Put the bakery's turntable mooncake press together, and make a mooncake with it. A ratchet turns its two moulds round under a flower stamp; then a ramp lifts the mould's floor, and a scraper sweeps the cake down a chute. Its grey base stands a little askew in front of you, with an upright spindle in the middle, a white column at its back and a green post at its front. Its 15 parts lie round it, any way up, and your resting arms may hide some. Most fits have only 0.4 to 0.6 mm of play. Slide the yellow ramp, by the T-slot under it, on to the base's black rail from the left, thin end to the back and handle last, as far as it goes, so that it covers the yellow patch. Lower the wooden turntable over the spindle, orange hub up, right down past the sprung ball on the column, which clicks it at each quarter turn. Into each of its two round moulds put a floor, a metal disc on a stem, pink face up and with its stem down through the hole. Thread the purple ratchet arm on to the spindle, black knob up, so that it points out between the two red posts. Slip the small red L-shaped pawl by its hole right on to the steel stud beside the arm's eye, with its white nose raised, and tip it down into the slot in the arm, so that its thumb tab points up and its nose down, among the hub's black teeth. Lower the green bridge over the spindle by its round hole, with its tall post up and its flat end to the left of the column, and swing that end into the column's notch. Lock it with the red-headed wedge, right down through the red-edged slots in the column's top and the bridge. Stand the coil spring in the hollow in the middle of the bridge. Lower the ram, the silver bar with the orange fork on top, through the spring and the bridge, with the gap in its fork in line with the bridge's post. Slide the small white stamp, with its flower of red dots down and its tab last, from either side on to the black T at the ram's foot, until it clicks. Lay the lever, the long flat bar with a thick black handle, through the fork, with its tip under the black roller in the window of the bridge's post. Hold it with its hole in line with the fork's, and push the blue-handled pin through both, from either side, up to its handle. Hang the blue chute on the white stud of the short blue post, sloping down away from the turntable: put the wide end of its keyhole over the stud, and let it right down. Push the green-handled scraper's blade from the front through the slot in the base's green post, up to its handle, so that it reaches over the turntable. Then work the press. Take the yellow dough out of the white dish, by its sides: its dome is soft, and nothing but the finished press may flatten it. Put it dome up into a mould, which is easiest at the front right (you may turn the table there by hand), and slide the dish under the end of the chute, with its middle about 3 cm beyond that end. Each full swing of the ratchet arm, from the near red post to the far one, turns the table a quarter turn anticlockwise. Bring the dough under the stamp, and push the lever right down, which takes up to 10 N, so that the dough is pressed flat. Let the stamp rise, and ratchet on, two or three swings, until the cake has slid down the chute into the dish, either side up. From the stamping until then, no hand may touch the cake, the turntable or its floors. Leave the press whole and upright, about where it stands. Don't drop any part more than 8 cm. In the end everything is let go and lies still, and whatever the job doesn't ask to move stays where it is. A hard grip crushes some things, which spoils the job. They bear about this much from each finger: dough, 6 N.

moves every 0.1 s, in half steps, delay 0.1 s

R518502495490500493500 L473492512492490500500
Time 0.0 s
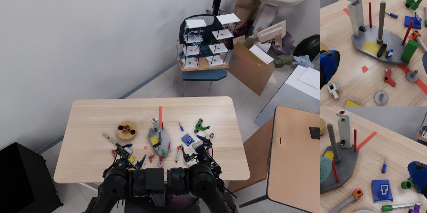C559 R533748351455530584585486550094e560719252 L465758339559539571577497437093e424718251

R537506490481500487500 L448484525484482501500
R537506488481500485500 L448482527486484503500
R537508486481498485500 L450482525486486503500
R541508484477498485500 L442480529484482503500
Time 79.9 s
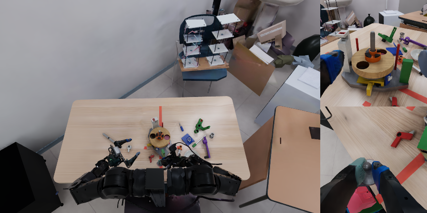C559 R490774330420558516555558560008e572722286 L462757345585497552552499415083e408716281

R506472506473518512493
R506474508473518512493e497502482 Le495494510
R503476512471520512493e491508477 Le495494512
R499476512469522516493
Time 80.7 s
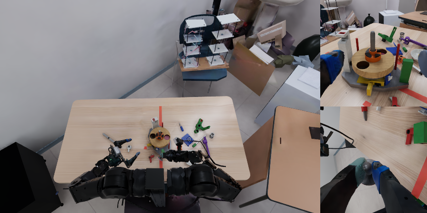C559 R493766335416551517553583515009e568725280 L462757345585498552552499415083e408715282

R493478524469522520493
R492476530469522520493e429540484
R494478534471522518493 L528504498494500492490
R494480536477522517493 L558510493487504483490
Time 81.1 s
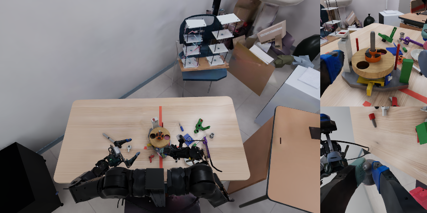C559 R493762339413546518545589489009e556733275 L463757346585497552552498415081e408716282

R496484528485514513493 L557508491487504483495
R496482528485512513493 L553506491487504483489
R498484528483512513493e455518515 L552508493487504485490e517522511
R496482530485512511493e455518515 L557508489487506485495e519524511
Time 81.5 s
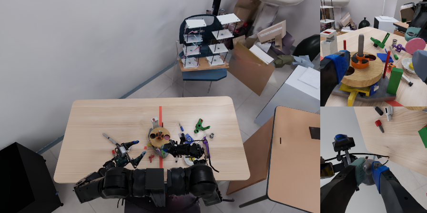C559 R494761344412543521536589471009e550736276 L473759344585492551550485415067e411720282

R495486522491508510493 L532504496494504492500
R495486518494506508493 L526502498494502492489
R497490516492506506493 L526504496494502492489
R497488516494506506493e461510510 L528506494492502492494
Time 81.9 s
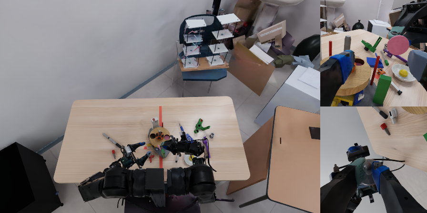C559 R494760347412541523531587462009e544738277 L481759343586489550547478415057e414724284

R497490514496504506493e455510509 L522506495494502494500
R493486516495506510493 L518504497494502496500
R493488512496504508493 L516504497496502496500e503504512
R497492512496504504493 L518504497496502496500e503504514
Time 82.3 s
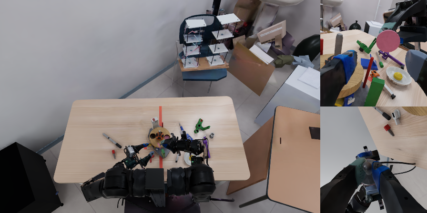C559 R494759349412540524527586457009e539739279 L485760342586487550545473415054e416726284

R497492510496504504493 L518504497496502496500
R497492510 L514504499
R498492508e486502507 L508504498
R498494506e488502505 L504502500
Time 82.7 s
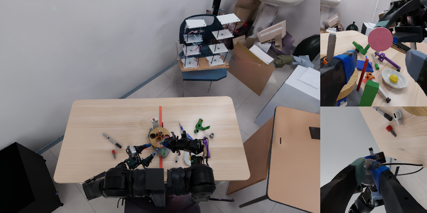C559 R494759350412540525525585454009e538739280 L488760342586485549544470415054e417727286

R496492504
R498494502
R498494502
R498494502
R498496502
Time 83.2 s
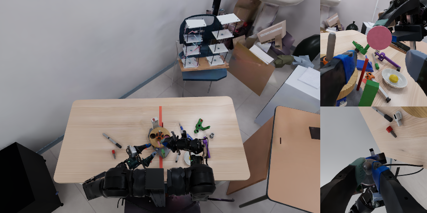C559 R494759351412539526525585454009e537739280 L488760342586486549544470415054e417727286

hold
hold
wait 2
L512496509
L521490517
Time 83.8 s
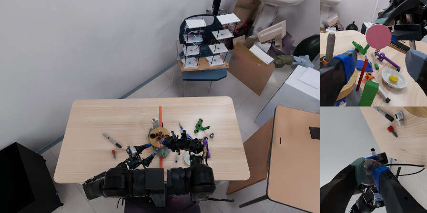C559 R494758351411539526524586454009e537739280 L488760342586486549544470415054e417727286

L523486519
L519488517
L515492513
L513492511
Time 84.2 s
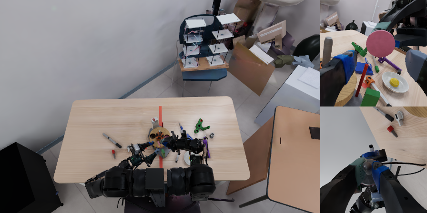C559 R494758351411539525524586454009e537739280 L492759345586487549543470415054e419728287

L512494509
L512492509
L511494511
L508494508
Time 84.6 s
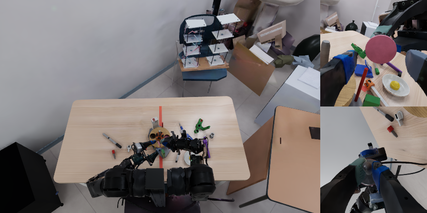C559 R494758351411539525524586454009e537739280 L495758346586487549543470415054e420729288

L504496506
L502498504
L502496504500498500469e497496510
L500496502500498500469e495496510
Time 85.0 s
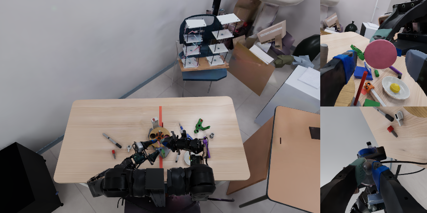C559 R494758351411539525524586454009e537739280 L496758347586486550544469415047e421730289

L500500496500502500482
L498500500500500500489
L498500500502500500489
L498498500502500500489
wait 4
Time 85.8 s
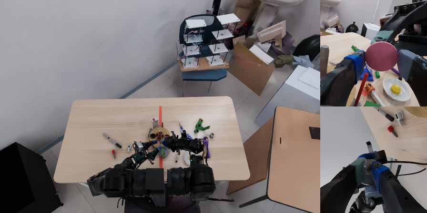C559 R494758351411539526524586454009e537739280 L496757348586486550544469416035e420729290

R500500500500500500514
R500500500500500500514
R502502500500500500510
hold
hold
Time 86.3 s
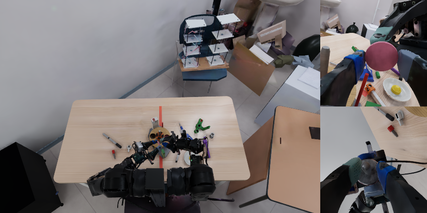C559 R493758351411539525524586454021e537739280 L496757348585485550544470415035e420729290

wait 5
R525488491 L498502496495504514490
R551476483 L495502490492508530490
R545484489 L492494494497506520490
R533496492517502491505 L494498492495506520490
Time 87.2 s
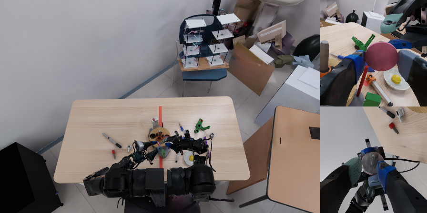C559 R499755349411537525523586455021e540739279 L495759346588498547545472415035e416726290

R529500488531500490505 L494496492492506528490
R529506488535500488508 L490494495494508534490
R523512491533500486506 L492492498494510532490
R519512491533500488508 L492494504494508532490
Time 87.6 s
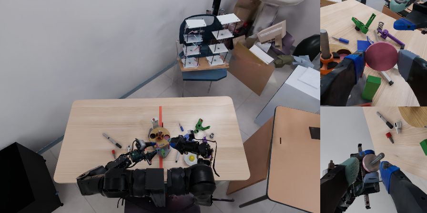C559 R504754349413537533529592475028e541738274 L493760344589520541545476414035e411720290

R518510493533500488505 L492496506494508534490
R518510493533502488507 L491498510494508534490
R516510493533500490505 L491500512494508532490
R515512491533500490508 L491502518494508532490
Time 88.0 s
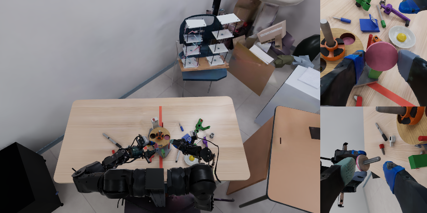C559 R508754349416534542537593501037e541737269 L490762344583545533545482413035e409716293

R516512493533502490506 L493504520494510532490
R517512491533502490508 L495506526494510532490
R517512491531500488505 L497508526494510532490
R517514491531500488507 L496514528492510534490
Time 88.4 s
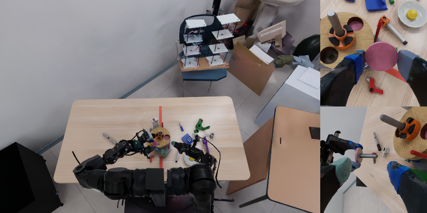C559 R511754349418527550544586525046e540736265 L486764348571566525543488411035e410716299

R516512493533500490505 L494518528492508534490e532518544
R516512493533502490508 L496518534492510532490e537516548
R516512495533502490506e643442488 L494518540492508532490
R515518485531496486508 L493520548494508534490
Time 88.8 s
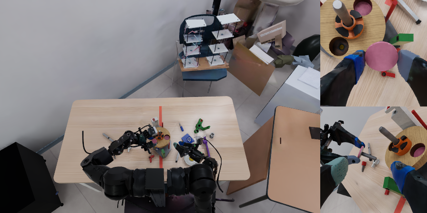C559 R515753350422517560550573545055e544733264 L484768353553583516540492409035e417718309

R518528473529490478505 L493526544490510533490
R520526471531488478507e606438546 L493528548490508533490
R519520479531490482505e558464539 L491528552492508536490
R518512493533494484508 L493532548492508532490
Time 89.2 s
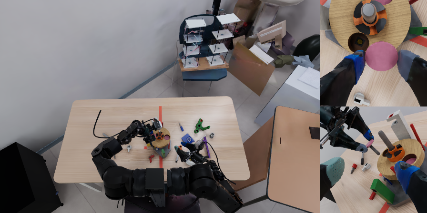C559 R517755347422509561555556562064e567723267 L481772362532594507535495406035e427718320

R516506499531498488506 L492532542494506528490
R510504501522500493500 L490528527495504522490
R506504498520500493505e507498518 L495526514497502510490
R506502498522500493505e513496523 L496526504
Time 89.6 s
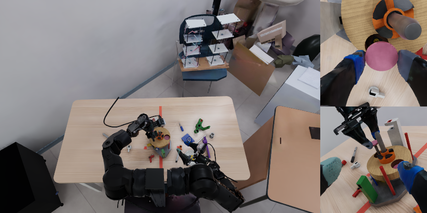C559 R521756347422503562559538572071e569722270 L480777369517599503531497405035e437716327

R508504496521496491500 L498526498
R508502500514498495500 L502520496
R508502500520500493510 L502510496
R510502497529498492510e505502524 L500504498
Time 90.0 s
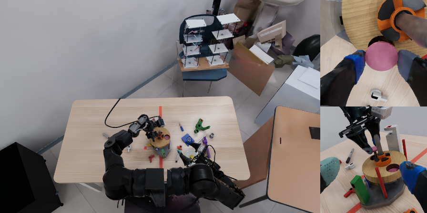C559 R522757346421498562559525577076e570722274 L479781370516599503532498405035e439717327

R506504498522498493505e506500526 L500504496
R508506498523496491500 L500504496
R512500501531498490500 L502502498
R508504500522500493500 L500502498
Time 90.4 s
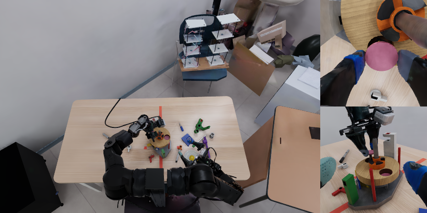C559 R524757345421492560560507580083e570723277 L479781370516599503532498405035e439717327

R500502500508500498500
hold
hold
hold
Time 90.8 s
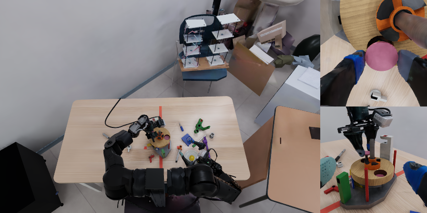C559 R525757345421489560560501580083e569724279 L479781370516599503532497405035e439717327

L498502500502496502490
L494504500506494502490
L496504498504496502490
L496502500
hold
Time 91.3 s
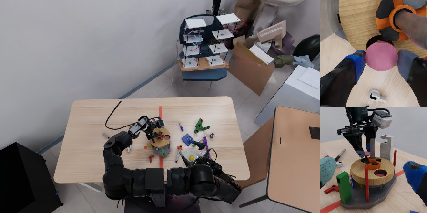C559 R525757345421490560560501580083e569724279 L479782369515599505533500406035e438718327

hold
L500504502
L500510500
L502512500
L502512498
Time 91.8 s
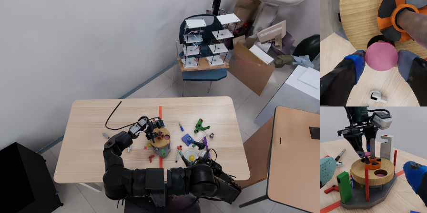C559 R525757345421490560560501580083e569724279 L479783369514599505533500406035e438718327

L502514500500502500490
L502510498
L504504498
hold
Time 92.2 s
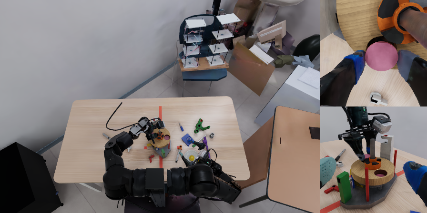C559 R525757345421490560560501580083e569724279 L479785369514599505533500406035e439719327

hold
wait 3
L502500500500500500516
L502500500500500500516
L500500500500500500510
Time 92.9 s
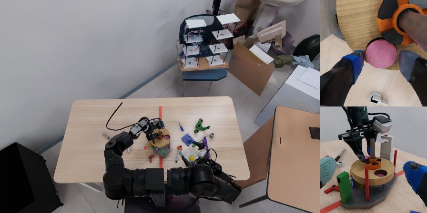C559 R525757345421490560560501580083e569724279 L479785369514599505533501406043e439719327

hold
hold
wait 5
R511518513491504489495 L494474498
R523536525479508479495 L490448495
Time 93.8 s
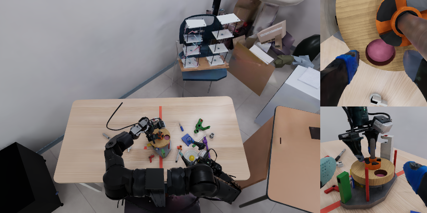C559 R525758345421492560560501580083e570724279 L479785369514599505533500405049e438718326

R530540532474512472491 L488438493509498486500
R532538532476512473493 L489438489513496475500
R530538528475510475491 L481460479514494469506
R530540528473510474493e517482513 L487474477516496465506
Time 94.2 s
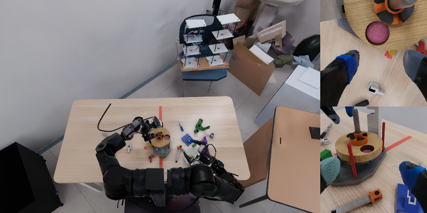C559 R530768352426517565567503575072e571722279 L476775367524597510535501406050e428716322

R530538530473510474490e517484519 L483482475516496467507
R530536534476508473493 L483480477516494467500
R530532536478508473491 L483480477516494467505
R530532538478510473494 L481480477516496467500
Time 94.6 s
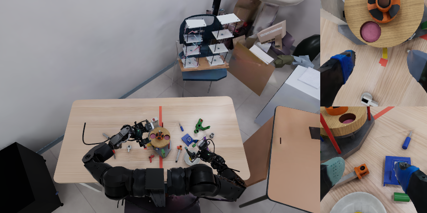C559 R536779356437544563572505569061e573720281 L474772362546586521538502408059e416716310

R530532538479510475487 L481480477516496467505
R528530540479510475490 L479482477516494469500
R516534543481510479495 L479482475516494469505
R503536548487508485500 L479482477516494467500
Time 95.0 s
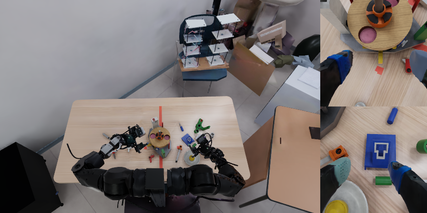C559 R542788362451566557577502564048e572721286 L471768358565569533542503409064e408712299

R496520534494504494500 L479484479514494469506
R493500520 L477484479514494469500
R498496508 L473484480516494469505
L473488478516494471500
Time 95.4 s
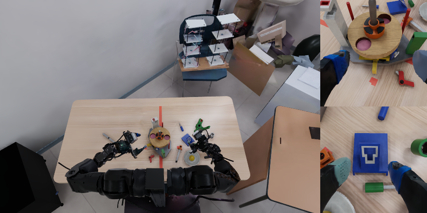C559 R542791367456571555579501561048e569724290 L470764353579546541545502411071e405709292

L475488481514492471512
L475486479514494469510
Re508492506 L475488481514494473505
Re508492506 L479494483509494478500
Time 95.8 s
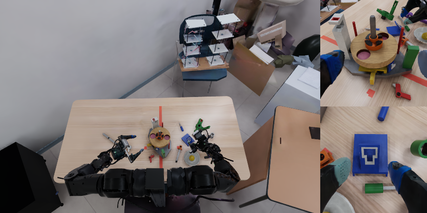C559 R541791367456571555579501561048e569724290 L466760350585522548549502413082e404709288

R506496502 L489496485509496480500
R508496504 L494500492505498488500
L494500494502498492500
L492494492507498488500
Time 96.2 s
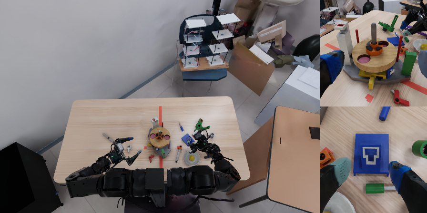C559 R541791367456571555579501562048e570724291 L464758348585509551552500414083e405710287

L493494488507498486500
L493496488507498486500
L494496492507498488500
L498500496
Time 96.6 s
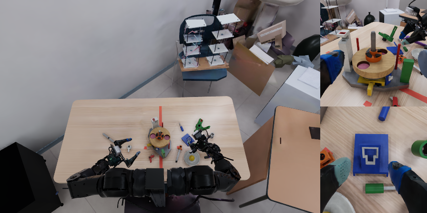C559 R541791367456571555579501562048e570723291 L462756346585498552552499415083e406712286

hold
hold
hold
R494510508
R487518515
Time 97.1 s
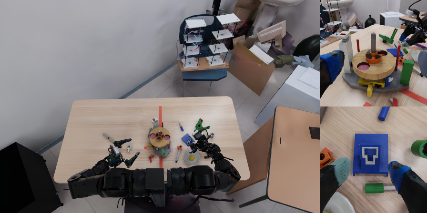C559 R542792367456571555579501561048e570724292 L462756346585496553553499415083e406713286

R483514513
R479510513
R483512511
R483512511
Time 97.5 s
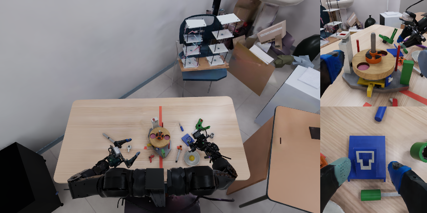C559 R541794370457571556580500561048e567725294 L462756346585496553553499415083e406713286

R483508509
R485508509
R486510507
R488508505
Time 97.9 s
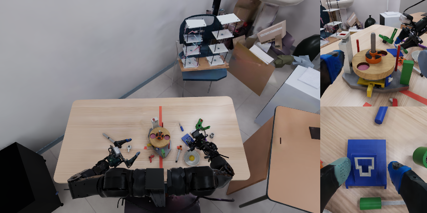C559 R539796372457571556580500561048e565727296 L462756346585496553553499415083e406713286

R488504505
R488504503
R490502501502498502468
R492502500502498502468
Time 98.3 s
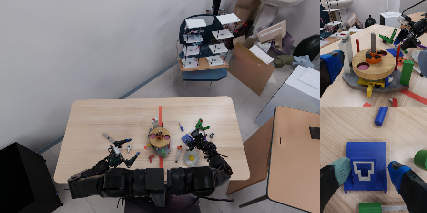C559 R539797373457571556580500561041e564727298 L462756346585496553553499415083e406713286

R494502498500498500481
R492504498498498500489
R492502498498498500489
R494502498500500500489
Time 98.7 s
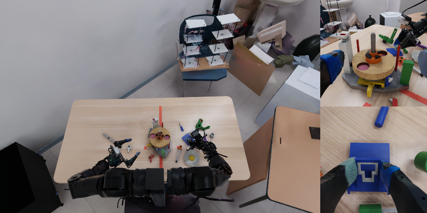C559 R538797373457570557579500561028e564727298 L462756346585496553553499415083e406713286

R496504496
R498502496
R498502496
hold
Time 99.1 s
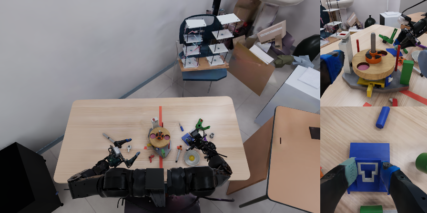C559 R538797373456570556579500561028e563728298 L462756346585496553553499415083e406713286

hold
hold
R498472494498502502490
R493444488496504506490
R498444494
